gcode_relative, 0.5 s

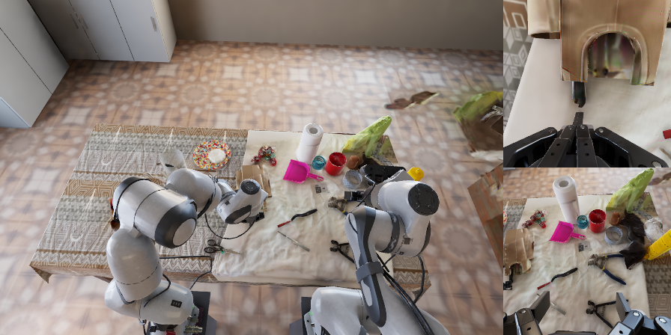R 346 -358 384, 47 0 -88, -2 -100 -2, 88. L 376 25 20, 1 0 -100, 17 -98 0, 0. Camera -101 3 1229, 54 2 -84, 5 -100 1

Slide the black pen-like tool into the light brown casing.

T2 G91 G1 X15.0 Y2.5 Z-0.2 A0.2 B0.2 C-0.3 S0.3
